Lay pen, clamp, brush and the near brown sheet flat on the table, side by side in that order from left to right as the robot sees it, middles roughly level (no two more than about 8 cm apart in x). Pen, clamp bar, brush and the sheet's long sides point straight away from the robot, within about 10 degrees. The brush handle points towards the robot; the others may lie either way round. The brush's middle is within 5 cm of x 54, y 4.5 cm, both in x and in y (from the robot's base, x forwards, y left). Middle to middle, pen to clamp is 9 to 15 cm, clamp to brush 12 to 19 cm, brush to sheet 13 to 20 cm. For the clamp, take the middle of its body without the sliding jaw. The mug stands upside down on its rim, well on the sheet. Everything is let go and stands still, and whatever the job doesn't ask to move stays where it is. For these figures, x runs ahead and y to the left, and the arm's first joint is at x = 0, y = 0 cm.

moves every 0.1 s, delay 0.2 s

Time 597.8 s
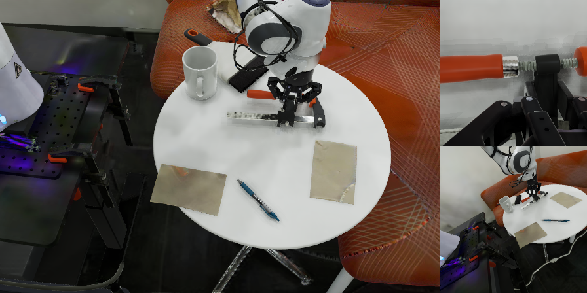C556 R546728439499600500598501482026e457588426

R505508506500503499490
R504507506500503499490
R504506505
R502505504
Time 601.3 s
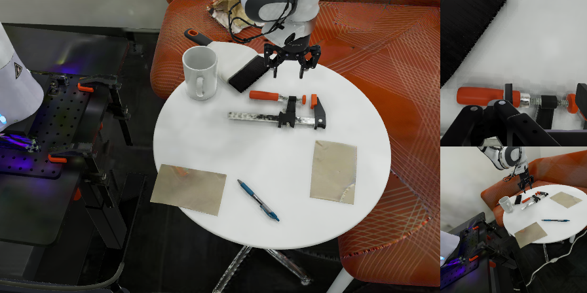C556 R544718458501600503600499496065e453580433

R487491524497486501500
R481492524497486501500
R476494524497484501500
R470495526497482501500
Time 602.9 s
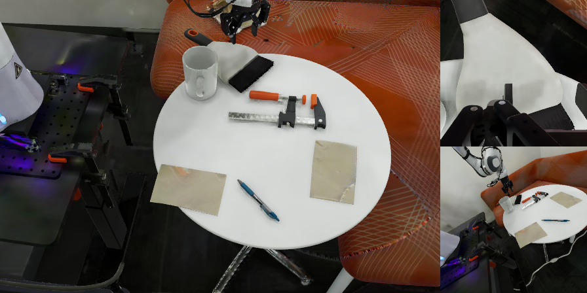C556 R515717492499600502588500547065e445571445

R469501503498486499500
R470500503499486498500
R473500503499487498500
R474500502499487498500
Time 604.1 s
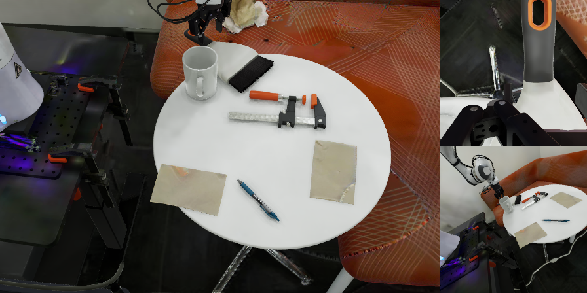C556 R492720498499600501572500569065e439566448

R495498501499494499500
R498497500499495499500
R501497499499496498500
R503496499499497498500
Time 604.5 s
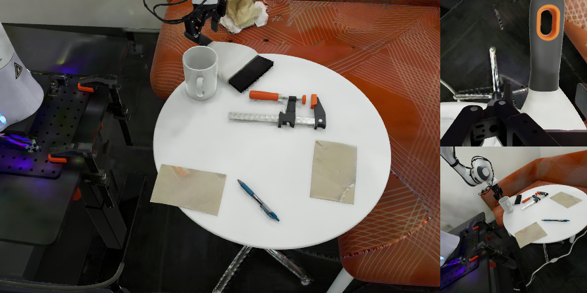C556 R489720499498600501570500571065e439565448

R503497499499497498500
R504497499498497498500
R504497499498497498500
R504498498
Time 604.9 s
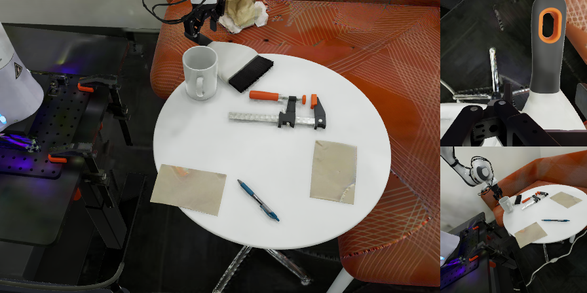C556 R488720499499600501570500572065e438565448

R503498498
R502499498
R501500498
hold
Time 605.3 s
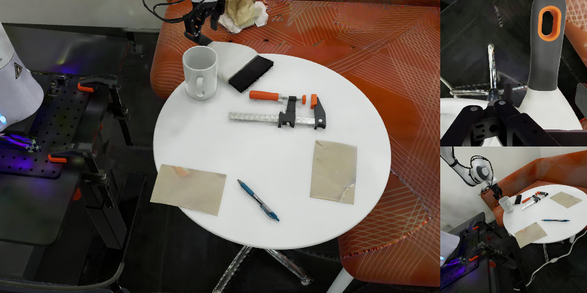C556 R489719499500600500568500574065e438565449

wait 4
R499508503
R500515507
R500521507
R501525508
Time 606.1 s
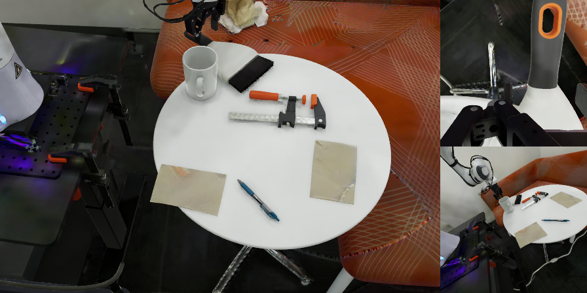C556 R489720498501600500568500574065e438565449

R504526507
R507524508502500500500
R508522508
R508520508
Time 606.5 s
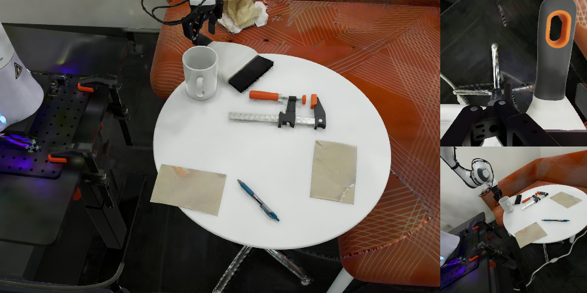C556 R487724499499600498568502574065e438567451

R508519507
R508519507
R508517507
R507514507
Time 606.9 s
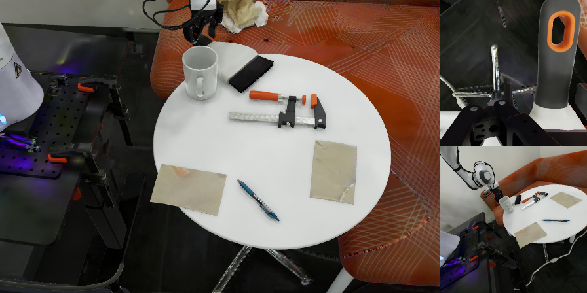C556 R488727499499600498568502574065e440570452

R507512507
R507510507
R507509507
R507508507
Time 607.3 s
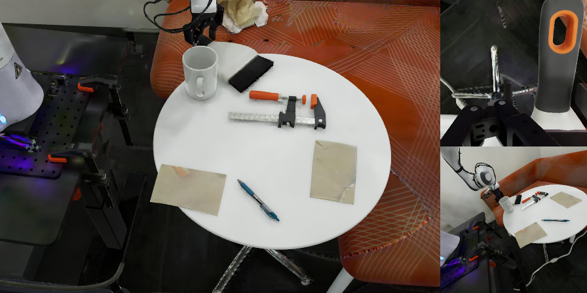C556 R488729499499600499568502574065e441571453

R505508505
R504506503
R502504502
hold
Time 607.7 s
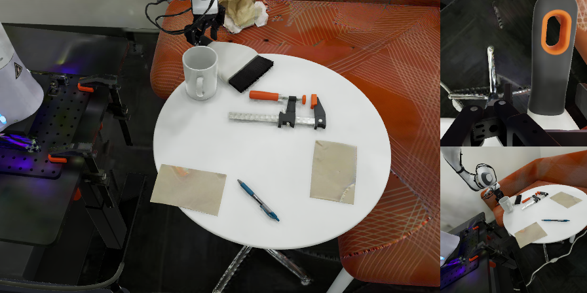C556 R489730500500600500568500574065e441573453

hold
R500498500
R499498499
R499498499
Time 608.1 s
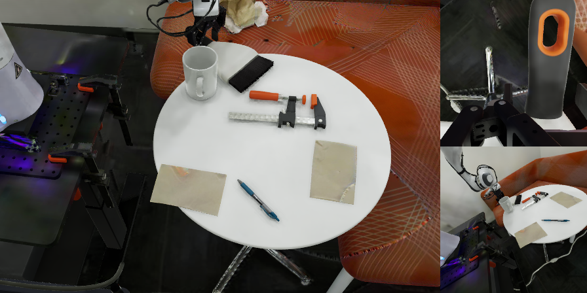C556 R490732501500600500568500574065e442574453

R499498499
R499498499
R499498499
R499498499
R499498499
R499498499499499500460
R499498499499499500460
R499498499499500500460
R499498498500500500460
R499498498500500500460
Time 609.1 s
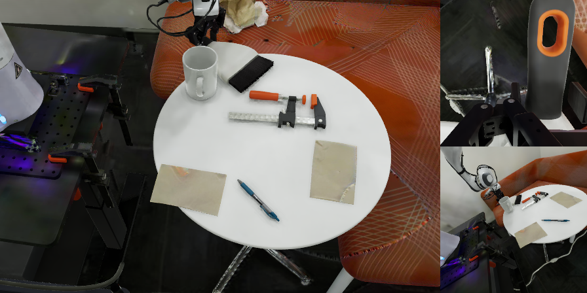C556 R490732501500600500567500574048e442574454

R499498498500500500465
R499498498500500500465
R499498498500500500465
R499498498
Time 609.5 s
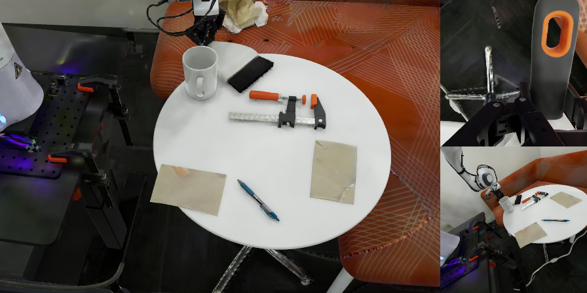C556 R490731501500600500567500574036e442574454

hold
hold
hold
R500494501
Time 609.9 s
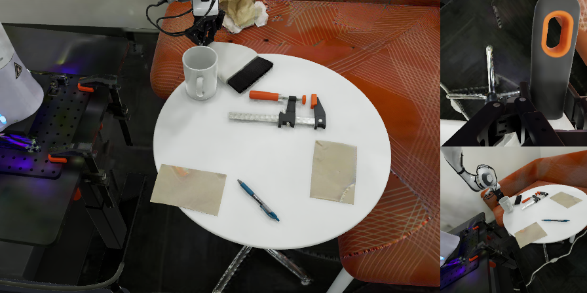C556 R489731500500600500567500574036e442574454

R500489501
R500479501
R499470500
R498469500
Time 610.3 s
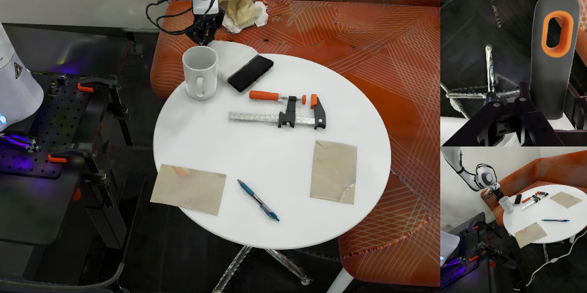C556 R490730500501600500567499574036e441572453

R496471500
R495481500
R495490500
R495497500500501503490
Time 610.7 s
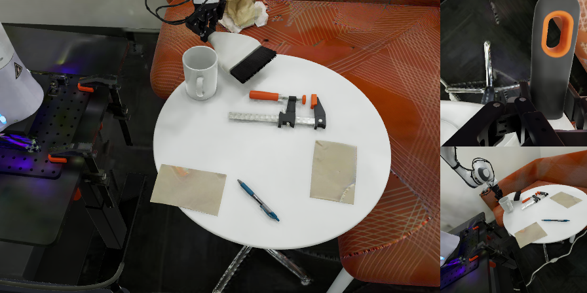C556 R491721501502600500567499575036e438567452

R496501500500501503490
R497502501501501503490
R498501502
R499501502
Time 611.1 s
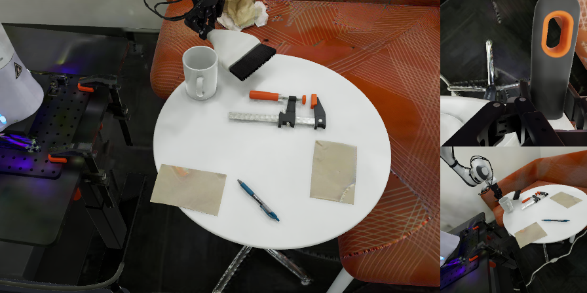C556 R490720500502600499566499575036e437565451

R500501502
R500501502
R500502502
R501502502
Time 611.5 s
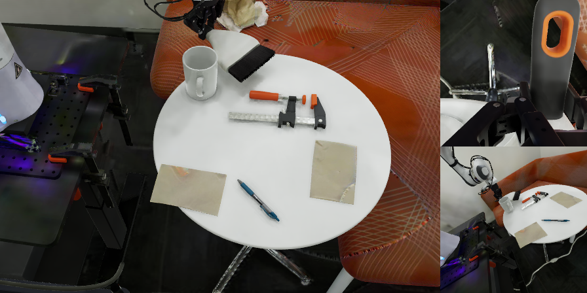C556 R489719500500600500567500574036e438565450

R501502502
R502502501
R502502501
R506495495500499500490
R510488490500498500490
R518473478500495500490
R523459468500493499490
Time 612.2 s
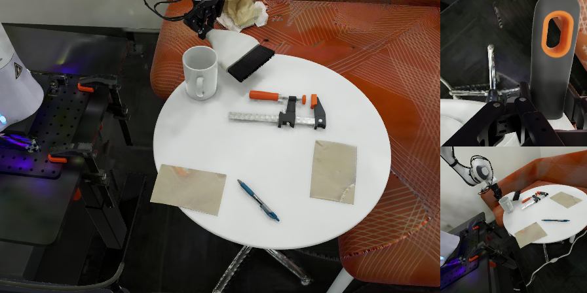C556 R490719500499600500567500575036e438564449

R527447461500491499490
R527441456499490499490
R523440454499490500490
R520441453499490500490
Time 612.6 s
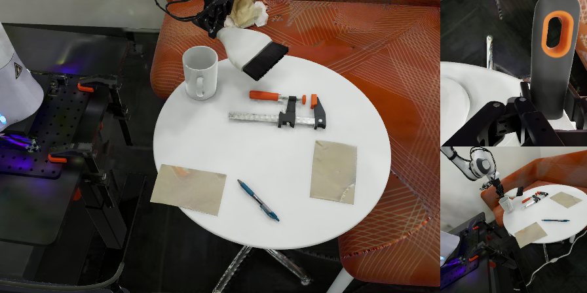C556 R498711492500600501561500579036e437560442

R514451455500490500490
R510460456500491499490
R506469458500492499490
R503479457500492500490
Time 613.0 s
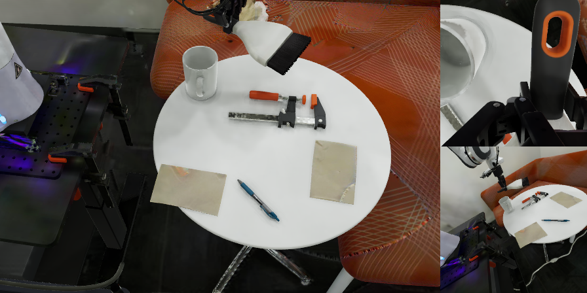C556 R507695479499600500553500585036e433553432

R502484455500492500490
R502488454499493499490
R501491452499493499490
R500492451499493499490
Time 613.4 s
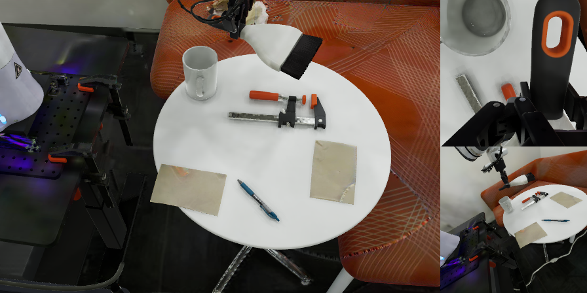C556 R511689466499600501546500589036e430549427

R500493452500493499490
R501494451500493499490
R501494450500493499490
R501494451500493498490
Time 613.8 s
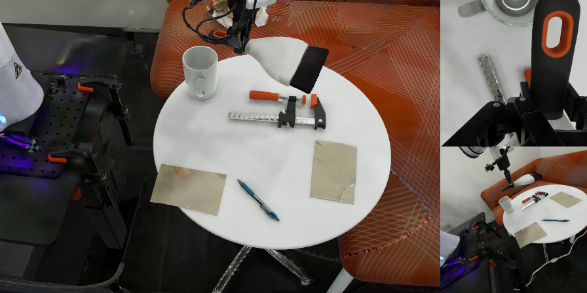C556 R513689452499600500539500592036e429548421

R501495451499493498490
R502496451499493498490
R502497453499493498490
R499504454499493498490
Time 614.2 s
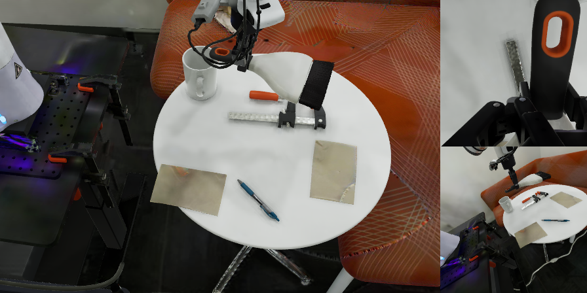C556 R514689437498600501532500595036e428547416

R496511455500493498490
R494517458500492498490
R492527465500492497490
R490535471500492497490
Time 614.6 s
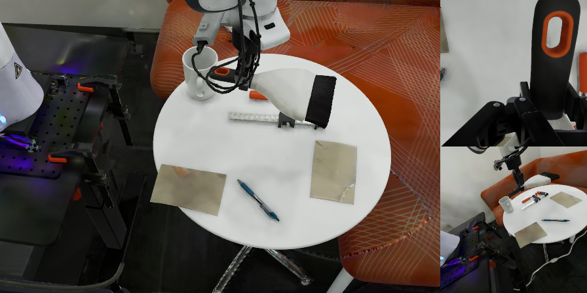C556 R514690424497600500525500597036e428547412

R488540476499492497490
R487543479499492497490
R486544480499492497490
R487543481499492497490
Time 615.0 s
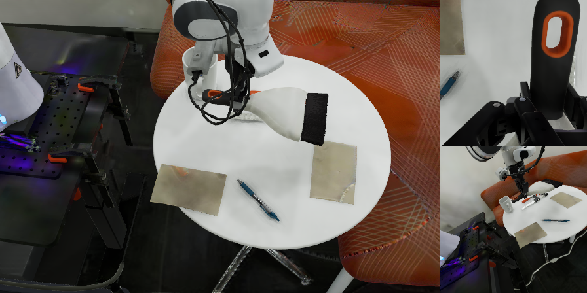C556 R510699415497600501518499598036e431550408

R487544481499492497490
R488543482499493497490
R490539483499494497490
R494529487499495497490
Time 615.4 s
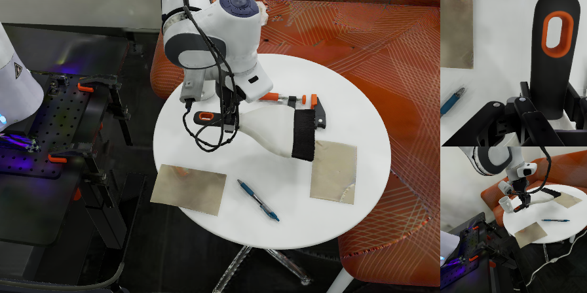C556 R505712410497600501512499599036e437556405

R498525492499496497490
R502521495499497496490
R504519496499497496490
R505518496499498497490
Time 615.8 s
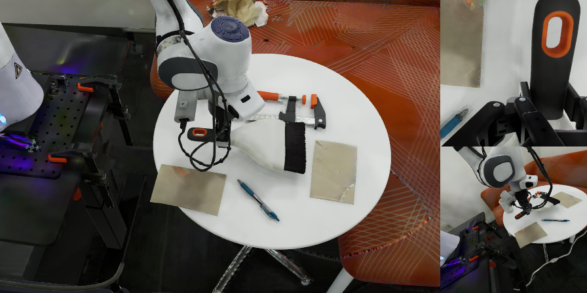C556 R502722407497600501508499600036e441561403

R506516497498498497490
R507514497498498497490
R507513498498498497490
R507512498498498497490
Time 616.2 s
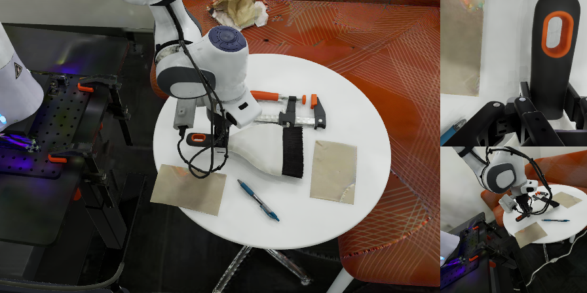C556 R501726406497600502507498600036e444565402

R507512498498499497490
R506511498498499497490
R506508498498499497490
R505506498498499497490
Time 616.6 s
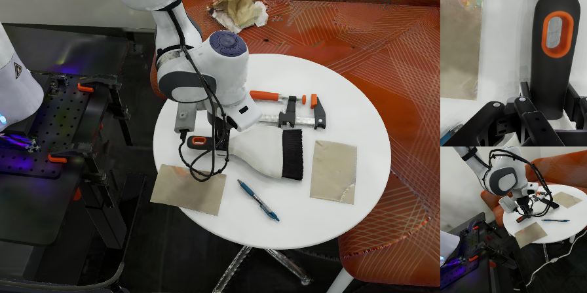C556 R501729406497600502507498600036e446567402

R505504498498499497490
R504504498498499497490
R504504498498499497490
R504504498498499497490
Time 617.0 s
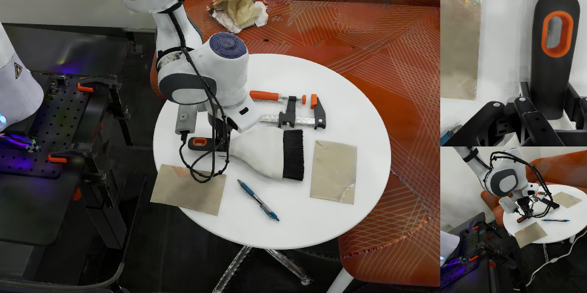C556 R502730406498600502507498600036e446568402

R503503499
R502501500
hold
hold
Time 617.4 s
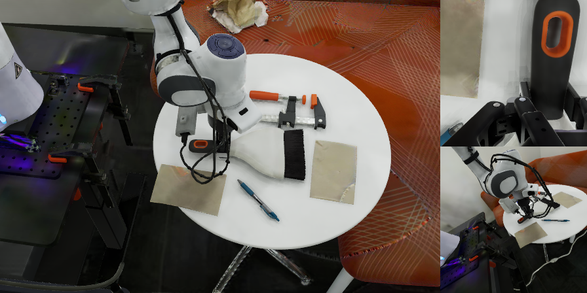C556 R502731406500600500505500600036e447568403

hold
hold
hold
hold
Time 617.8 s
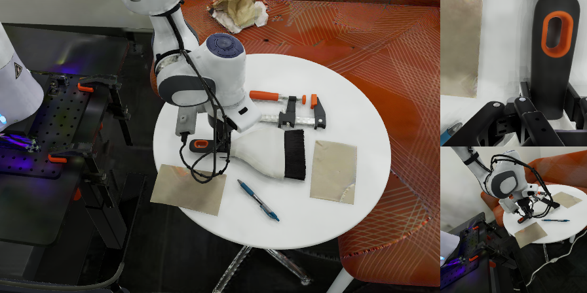C556 R503731406500600500506500600036e447569403

hold
R500499500500500500529
R500499500500500500529
R500499500500500500529
R499499500500500501520
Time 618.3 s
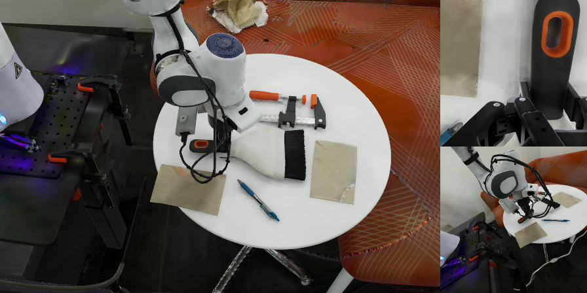C556 R503731406500600500506500600040e447569403

R498500500500500501512
R498500500
R498500500
R498500500
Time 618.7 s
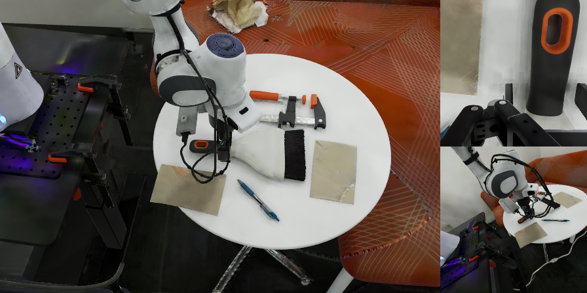C556 R503731406501600500506500600064e447569403

R498500500
R498500500
hold
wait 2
R500490500
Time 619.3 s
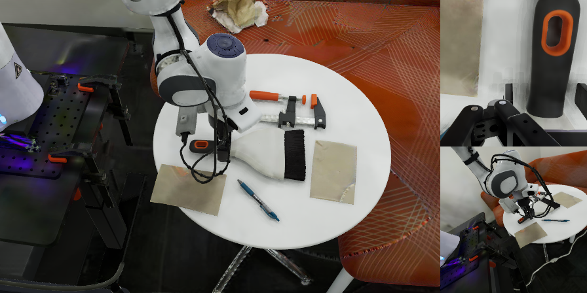C556 R503731406500600500506500600064e447569403

R500482500
R502464498
R502448496
R504441486501504500465
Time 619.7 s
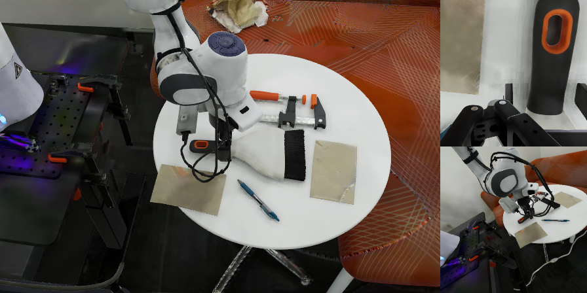C556 R503729406500600499506501600064e446567403

R505439477501508500465
R506456472501514500468
R506475473502519500477
R506491476502522500486
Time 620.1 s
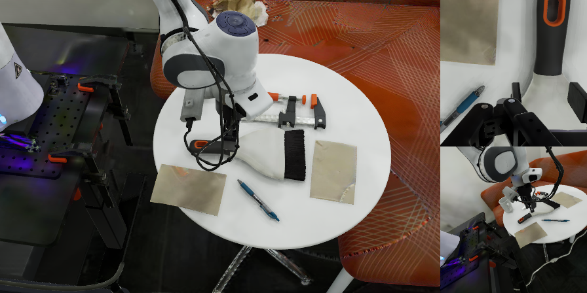C556 R508714401500600498512502599047e439559402

R509501478502525500495
R513504476502526500500
R517505475502527500500
R519507474502527499500
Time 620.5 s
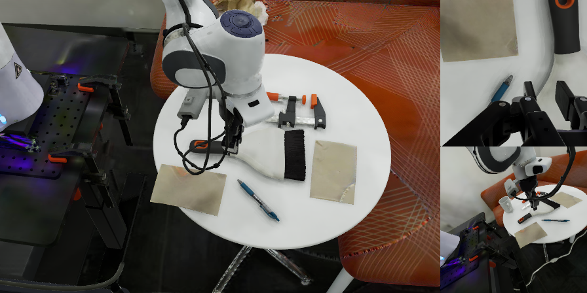C556 R509708392500600499533501594028e435555400

R520508474501527499500
R520510473501527500500
R520510473501527500500
R520518476501522500500
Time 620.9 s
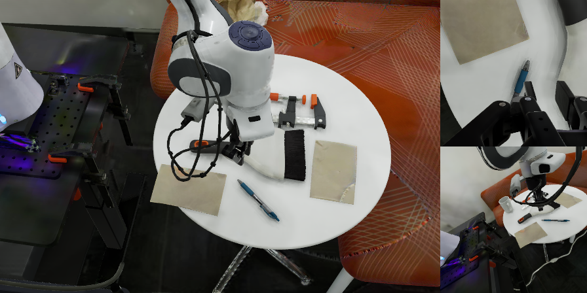C556 R513708384500600499557501582028e436557399

R518524479501517500500
R516528484501512500500
R514528487501509500500
R513525490501507500500
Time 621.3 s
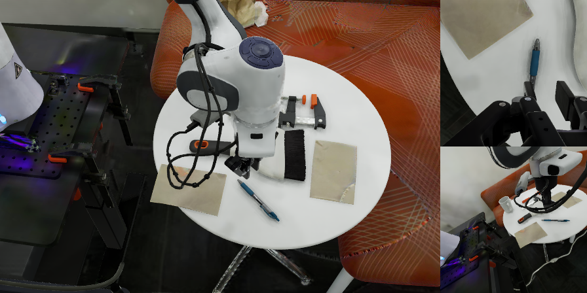C556 R517710377500600499573501569028e439560397

R511521493501505500500
R510519494501504499500
R508517495501503499500
R508517495
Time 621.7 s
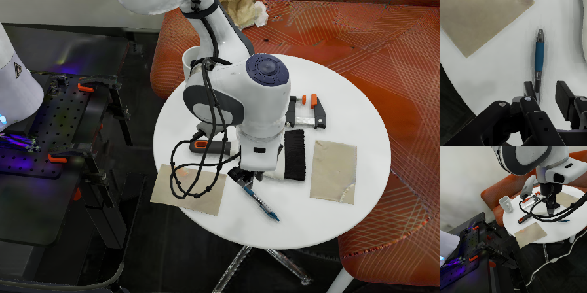C556 R519715374499600500576501565028e442565396

R507517495
R507516495
R507513496
R506510497
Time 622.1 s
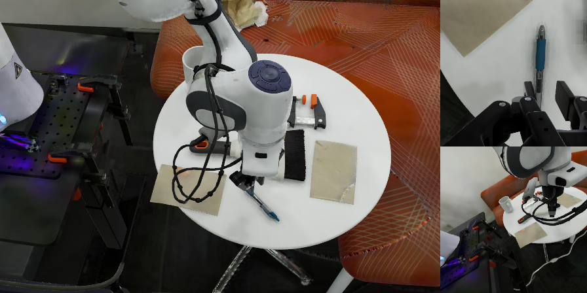C556 R520717373499600500577501564028e444567395

R506508498
R505508498
R505508498
R504507498
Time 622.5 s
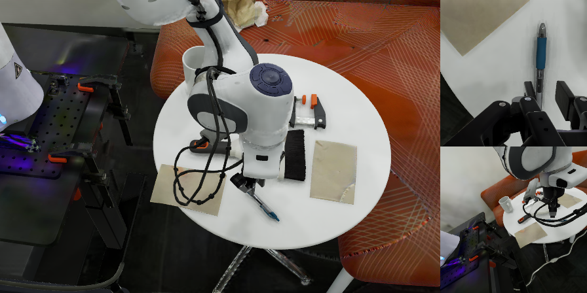C556 R520718372499600500577501564028e445568395

R503506498
R502503499
hold
hold
